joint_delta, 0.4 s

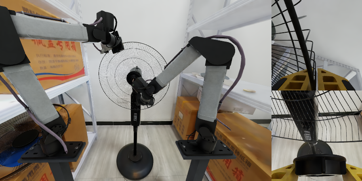R joints 53 93 44 -3 42 41, 303 -83 836, 80 -2 -60, -3 -100 0, 50. L joints -43 80 83 -7 -28 -111, 371 71 1195, 97 -25 -6, 14 30 94, 4. Camera -308 -4 1127, 95 -3 -32, -3 -100 2

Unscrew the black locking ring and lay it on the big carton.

R446526440549430435458 L500500500500500500496
